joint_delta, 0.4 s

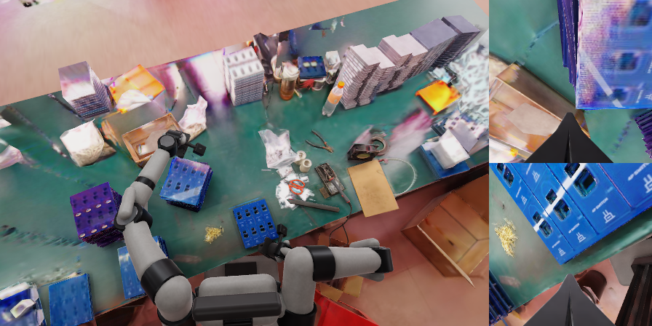R joints -33 67 -101 -119 114 -17 11, 184 -96 79, 29 49 -83, -41 -71 -56, 0. L joints -61 30 -56 -64 -27 4 -79, 573 229 247, 4 13 -99, -95 32 1, 0. Camera 48 -16 1354, 38 -2 -92, -5 -100 0

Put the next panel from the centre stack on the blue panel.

R496509501486502497490502 L512489503519488494516500
